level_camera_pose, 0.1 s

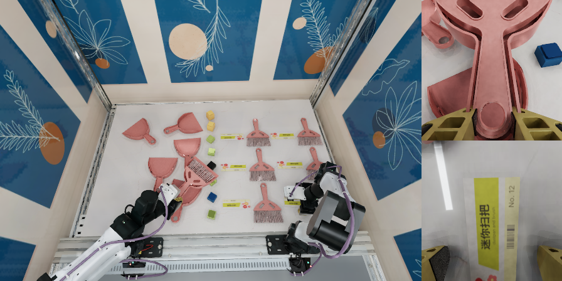R 365 960 311, -19 98 2, 6 -1 100, 71. L -149 900 313, 57 56 61, 74 -1 -68, 23. Camera 974, -1 84 55, 100 1 0
R591740328481598502506499600071 L463725328557556561574499432023

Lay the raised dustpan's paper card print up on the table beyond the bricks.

R591740327480598501506500600072 L463725328557556561574499432000
